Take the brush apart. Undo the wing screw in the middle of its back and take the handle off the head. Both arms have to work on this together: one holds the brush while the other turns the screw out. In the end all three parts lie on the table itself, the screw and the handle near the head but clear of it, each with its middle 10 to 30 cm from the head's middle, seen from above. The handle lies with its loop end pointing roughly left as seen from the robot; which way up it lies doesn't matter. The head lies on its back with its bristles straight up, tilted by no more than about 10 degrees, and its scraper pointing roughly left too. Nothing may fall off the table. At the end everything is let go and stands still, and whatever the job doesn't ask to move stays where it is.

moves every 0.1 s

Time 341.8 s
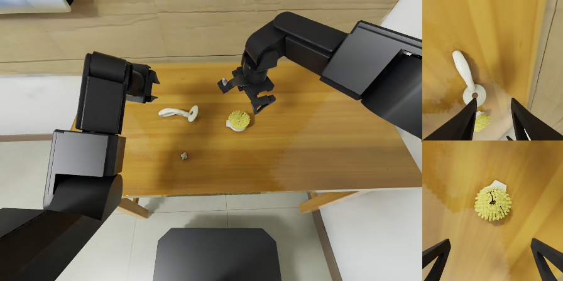C560 R530614347499600500464500593098e584546303 L458612358532580550518443580041e431592269

R499504495 L503500500
R499504495
R499502497
R500503497
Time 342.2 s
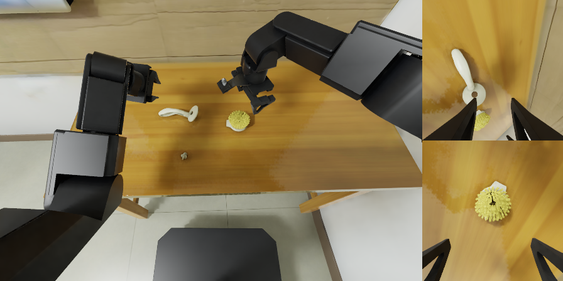C560 R530614347499600500463499593098e584546303 L458612358532580550518443580041e431593269

R500503498
R500503498
R500503498
R500502498
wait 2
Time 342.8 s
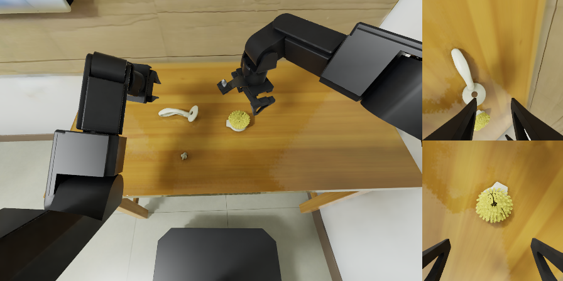C560 R530615346499600500463500593098e584547303 L458612358532580550518442580041e431593269

hold
hold
hold
hold
